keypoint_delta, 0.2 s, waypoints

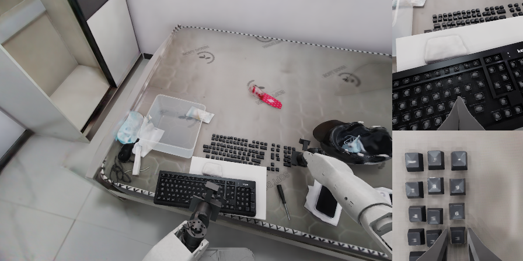R 532 952 416, 9 94 33, 97 0 -25, 20. L 59 767 194, 29 63 72, 92 1 -38, 0. Base. Camera 970, 1 84 54, 100 -1 0

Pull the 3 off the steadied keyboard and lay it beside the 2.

R499500499497499503505499501 L500501500500499500500499500 B500500500
